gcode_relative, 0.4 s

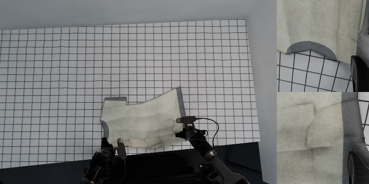R 224 -181 87, 17 1 -99, 5 -100 0, 12. L 152 210 144, 14 -8 -99, -98 -18 -12, 12. Camera 240 65 1461, 14 0 -99, -4 -100 0

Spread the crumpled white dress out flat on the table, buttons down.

T1 G91 G1 X0.2 Y0.0 Z-0.3 A0.0 B0.0 C0.0 S0.0
T2 G91 G1 X1.0 Y-1.8 Z0.7 A-0.1 B-0.5 C-0.2 S0.0
